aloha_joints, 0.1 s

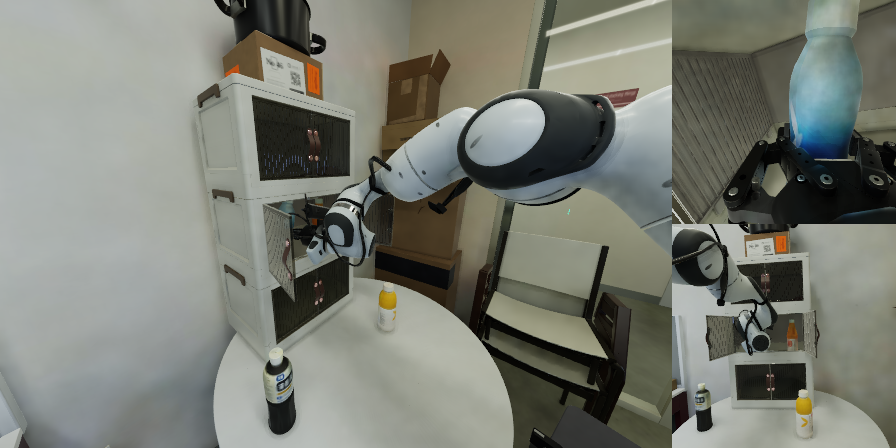R joints -11 45 19 -82 131 141 42, 888 125 397, 86 51 1, 50 -83 -26, 64. Camera 164 339 612, 82 -51 -25, -53 -85 -1
[-0.201, 0.780, 0.330, -1.432, 2.292, 2.469, 0.735, 0.72]

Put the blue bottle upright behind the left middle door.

[-0.135, 0.841, 0.287, -1.340, 2.204, 2.459, 0.634, 0.27]
